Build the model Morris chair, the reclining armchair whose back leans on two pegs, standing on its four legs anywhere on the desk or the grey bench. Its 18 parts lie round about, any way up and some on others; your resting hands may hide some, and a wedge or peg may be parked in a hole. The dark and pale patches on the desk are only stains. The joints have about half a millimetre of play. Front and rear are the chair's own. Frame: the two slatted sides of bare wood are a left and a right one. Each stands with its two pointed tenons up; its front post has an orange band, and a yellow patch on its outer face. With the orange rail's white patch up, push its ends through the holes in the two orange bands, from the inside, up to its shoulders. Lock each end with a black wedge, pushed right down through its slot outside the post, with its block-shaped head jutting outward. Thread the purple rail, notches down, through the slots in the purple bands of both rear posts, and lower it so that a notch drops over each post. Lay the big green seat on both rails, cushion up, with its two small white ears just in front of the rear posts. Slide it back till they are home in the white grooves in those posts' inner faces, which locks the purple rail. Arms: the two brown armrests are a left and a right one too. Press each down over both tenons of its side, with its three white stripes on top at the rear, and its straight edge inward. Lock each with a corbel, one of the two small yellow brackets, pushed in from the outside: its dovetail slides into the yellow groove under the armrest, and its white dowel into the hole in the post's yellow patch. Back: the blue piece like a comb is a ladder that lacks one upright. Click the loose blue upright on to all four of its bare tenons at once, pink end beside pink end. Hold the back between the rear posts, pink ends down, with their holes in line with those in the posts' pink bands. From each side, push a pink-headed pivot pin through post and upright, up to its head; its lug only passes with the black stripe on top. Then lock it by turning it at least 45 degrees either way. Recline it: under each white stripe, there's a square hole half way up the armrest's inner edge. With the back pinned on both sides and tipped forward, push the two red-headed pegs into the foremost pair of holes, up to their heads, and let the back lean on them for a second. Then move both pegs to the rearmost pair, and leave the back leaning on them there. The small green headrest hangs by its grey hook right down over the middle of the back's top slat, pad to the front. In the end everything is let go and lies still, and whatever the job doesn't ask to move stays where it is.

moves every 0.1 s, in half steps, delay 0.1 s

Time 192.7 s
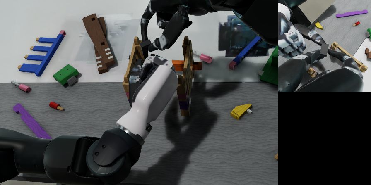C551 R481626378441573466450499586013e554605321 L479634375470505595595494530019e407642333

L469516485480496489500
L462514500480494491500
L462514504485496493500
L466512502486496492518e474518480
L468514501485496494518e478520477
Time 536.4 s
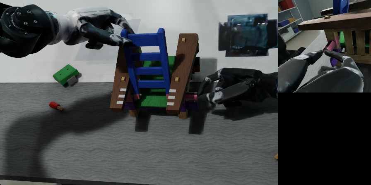C551 R503661371406512469473530592003e561623307 L475628382584549475518519596014e391563348

hold
hold
hold
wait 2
L500500500500500500518
L500500500500500500518
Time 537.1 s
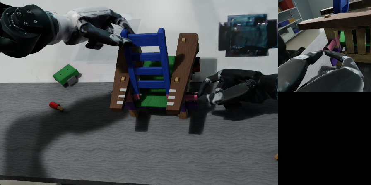C551 R503662370406512469474530592003e561623306 L475628382584549475518519596018e391563348

L500500500500500500510
hold
hold
hold
R506498499498502498531 L507506515496500501500
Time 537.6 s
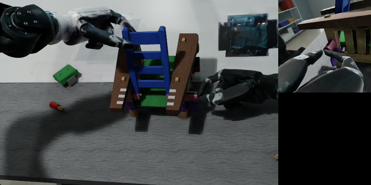C551 R503662370406512469474530592003e561623306 L475628382584549475518519596028e391563348

R512498498494504499531 L513512530492500501500
R510498500489506498516 L516522548490500504500
R505496503489508498505 L513530555490500504500
R502496502491508497500 L511536555490498502500
R502496500489508498500 L509540553490498502500
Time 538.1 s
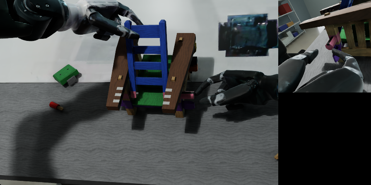C551 R504662371405512473478537590026e563622305 L478631391583548470519525595028e397567350

R504496499489508498500 L509540543490498504500e542532511
R504496499489506498500 L508538535492498503500e542528509
R504498501489506496500 L506534525494500503500
R502498502489508496500 L506530521494500501500
R500494502489508498500e509494494 L493512517
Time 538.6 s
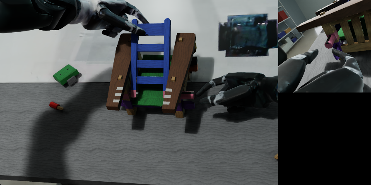C551 R504662371403511478486546587026e565620304 L480639400582548468518532593028e405574352

R502494500491506497500 L482496513500498500500
R502494502494504499500 L481490509
R502496502494504499500 L480488512
R502496502496504499500 L483490509
R502496502496504499500 L483490509
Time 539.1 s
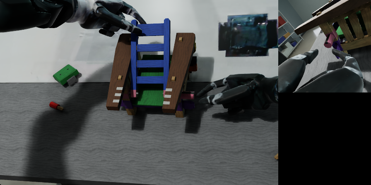C551 R504663370402512482491553584026e567619303 L477639402582547467518534592029e404575352

R502496502 L481490509
R502496502496502499500e504478510 L481490509
R503496504e504476511 L485492509
R503494504495504497500 L491496506
R501490508491510497500 L495498505e508490499
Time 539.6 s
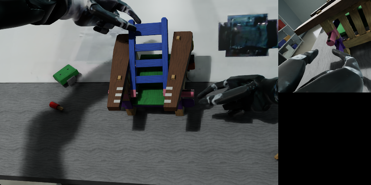C551 R504663370402512484494557582026e568616304 L475638403582547467518534592029e403574352

R501494504487510496500 L495498505e508490499
R502494502487508496500e506466511 L496498503
R502492502485510496500e507458515
R503492504486510492500
R503490506487510494500
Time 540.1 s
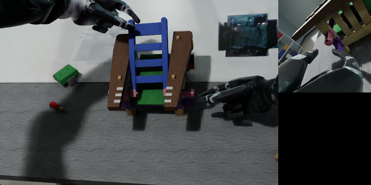C551 R504663371401513493503568574026e569611305 L474638404582547467518533593029e403573352

R501492504485510496500
R502496502483510495500e499462516
R500496502485510494500e495456521
R503494506495504495500
R501488508
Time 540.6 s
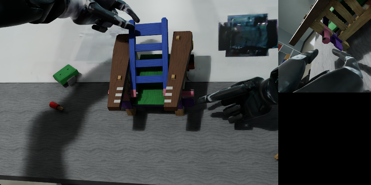C551 R505664370401516499512578562026e569605308 L474637404582547468518533593029e403573352

R501492506
R503494504
R503494504
R503496504
R500496502
hold
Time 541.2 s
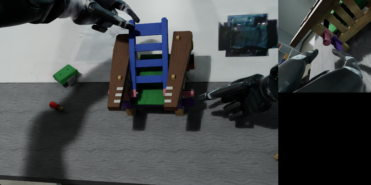C551 R505663371401517500513577563026e569604308 L474637404582547468518533593029e403573352

hold
L502502498500502498500e498502500
L504502489500506498500e496504501
L510504476498512498500e494506501
L514506463498520498500e492508501
L520508450500526498500e488514502
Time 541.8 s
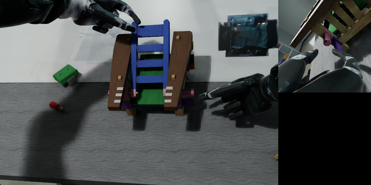C551 R505663371401517500513577563026e569604308 L475637401580547463523533592029e403573352

L520510440500530498500e484516503
L520506430497534496500e484518501
L517506424499538494500e482520501
L514504416501544494500e480524501
L509504411501546496500e478526500
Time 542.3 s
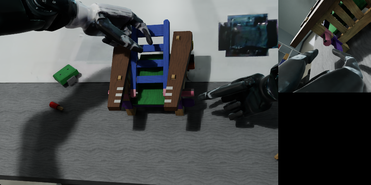C551 R505663371401517500513577563026e569604308 L479639384566547441550531581029e400576352

L503500410505548495500e476526500
L495498410508550497500e473526498
L487500413510552496500e473528498
L480500418516552497500e473530498
L469502426520552499500e471530497
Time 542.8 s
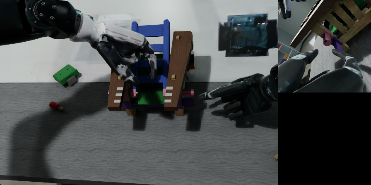C551 R505663371401517500513577563027e569604308 L478639362534553422581525553029e394582352

L463502435522552498500e471530495
L457506451527548502500e471530495
L453510465531546503500e470530493
L452510478533542504500e470528493
L450512494538538506500e470528493
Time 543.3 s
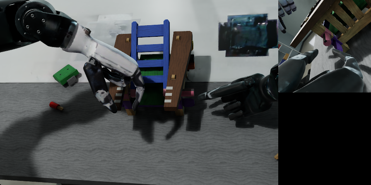C551 R505663371401517500513577563027e569604308 L467641350497573432596520517029e387588351

L451510508541534505500e470528491
L451508523542528507500e470526491
L451506533544522509500e472524491
L453500543546518510500e474524488
L453494547544514511500e474522490
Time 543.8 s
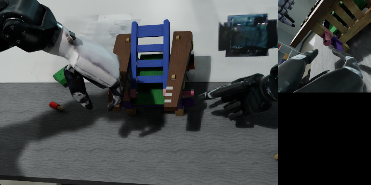C551 R505663371401517500513577563027e569604308 L454644356475592470596526501029e381593349

L458490552542508509500e476520490
L458486554542504509500e478520490
L458482552540502509500e478518490
L461480547536500508500e480516491
L465478545532498507500e484514491
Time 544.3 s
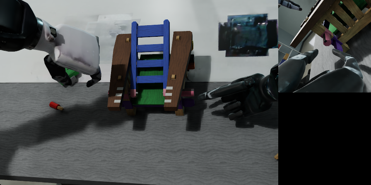C551 R505663371401517500513577563027e569604308 L443640370465593508594535507029e376597347

L468480538525496506500e486512492
L473482529521496506500e489510494
L479488522515496506500e491508495
L488492512509498503500e493506497
L493498505e495504497
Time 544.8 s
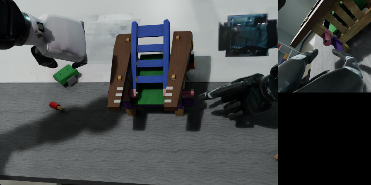C551 R505663371401517500513577563027e569604308 L437635378460588524591537516029e374599345

L494500503
L496502503
L496500503
L496500503
L496500503
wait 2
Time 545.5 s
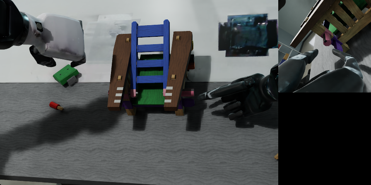C551 R505663371401517500513577563027e569604308 L436635379459588525591537517029e373599345

hold
L500502502502500498500e500506498
L505508507504498497500e502516498
L512518510505496493500e508532497
L520526513509494490500e511548494
L525538514508494486500e515564491
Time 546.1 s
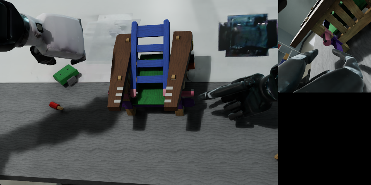C551 R505663371401517500513577563027e569604308 L436636382460587528591535521029e374604344

L529546515507492483500e518576485
L525552516509486482500e519588479
L521556515509482480500e521596470
L514560512508480478500e522602460
L504564511508476478500e522606450
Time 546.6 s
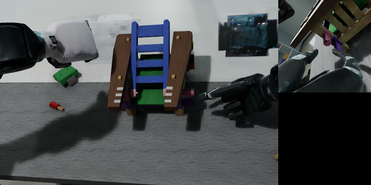C551 R505663371401517500513577563027e569604308 L440645389468587536591519536029e378622340

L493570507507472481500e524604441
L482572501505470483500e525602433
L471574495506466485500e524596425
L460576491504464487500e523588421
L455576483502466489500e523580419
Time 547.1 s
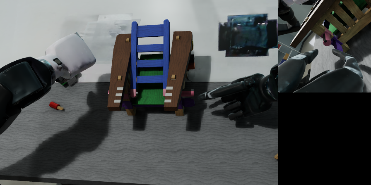C551 R505663371401517500513577563027e569604308 L434658393468587538579502561029e383644326

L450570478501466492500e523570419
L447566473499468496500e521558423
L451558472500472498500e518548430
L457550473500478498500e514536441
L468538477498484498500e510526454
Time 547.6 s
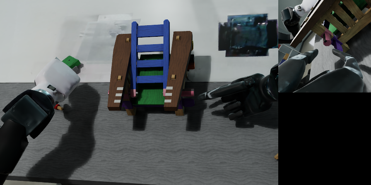C551 R505663371401517500513577563027e569604308 L420671389460586532560498580029e388658310

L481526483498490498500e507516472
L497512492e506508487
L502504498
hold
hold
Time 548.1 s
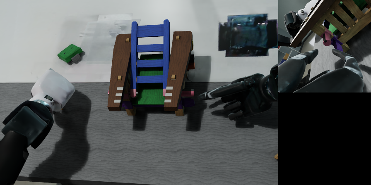C551 R505663371401517500513577563027e569604308 L417675386458586529555499584029e389661304

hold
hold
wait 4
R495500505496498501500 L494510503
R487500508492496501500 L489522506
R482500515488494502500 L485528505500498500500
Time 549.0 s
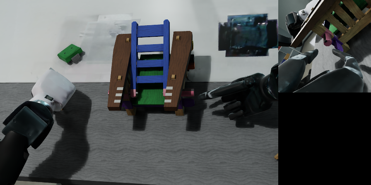C551 R505663371401516499512578562027e568603309 L417676387459586530555497583029e389661304

R474498517486492502500e459476546 L487524504e467488508
R474500515492494501500e464472541 L492514501498498500484e466484514
R474496513501494496500 L494508501499502504484
R475494510 L498502502500502502494
R483498505
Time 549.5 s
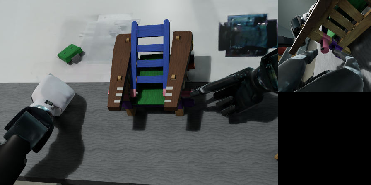C551 R501663374401515494509582556027e562600316 L415680387459587529554497584018e384660304

R484500503e483480517 L502500502500500500484
R484500501e479476520 L500500502500500500484e488490510
R482498503 L502500500498500500492e486490513
R482494503 L500500500498502500492
R490498502 L500500502500500500492
